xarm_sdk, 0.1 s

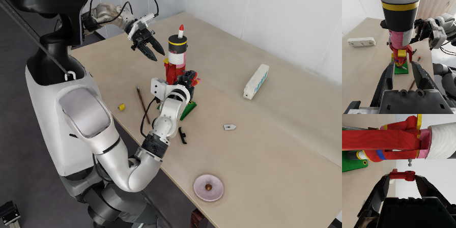R 342 -46 157, 82 55 -17, 17 5 98, 55. L 308 86 193, 30 -81 -51, -94 -33 -3, 35. Camera -66 -547 624, 40 61 -69, 83 -56 0
right.set_servo_cartesian([341.9, -45.5, 156.7, 99.5, -2.9, 123.3])
right.set_gripper_position(580)
left.set_servo_cartesian([307.8, 86.0, 192.7, -176.2, -59.5, -74.3])
left.set_gripper_position(373)

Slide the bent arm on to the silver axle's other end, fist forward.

right.set_servo_cartesian([341.3, -44.5, 157.8, 99.2, -2.6, 123.5])
right.set_gripper_position(450)
left.set_servo_cartesian([307.9, 85.9, 192.8, -176.0, -59.5, -74.4])
left.set_gripper_position(381)
